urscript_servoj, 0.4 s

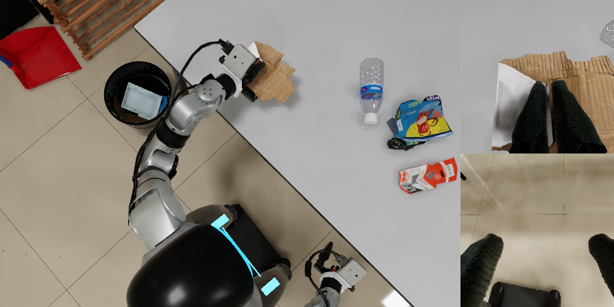R joints -10 -6 -10 64 5 -14 24, 275 -185 -124, 75 21 -63, 14 -98 -16, 74. L joints -17 42 24 -18 -37 67 3, 368 296 141, 90 10 -43, 11 -99 0, 3. Camera 75 42 956, 14 16 -98, 77 -64 0
servoj([-0.1689, -0.1029, -0.1679, 1.1205, 0.0806, -0.2506, 0.4129]) # right
rq_move(0) # right
servoj([-0.2994, 0.7341, 0.4157, -0.3136, -0.6451, 1.1635, 0.0453]) # left
rq_move(245) # left

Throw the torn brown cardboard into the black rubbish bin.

servoj([-0.1273, 0.7505, 0.7577, -0.2405, -0.5814, 1.0759, 0.0902]) # left
rq_move(255) # left
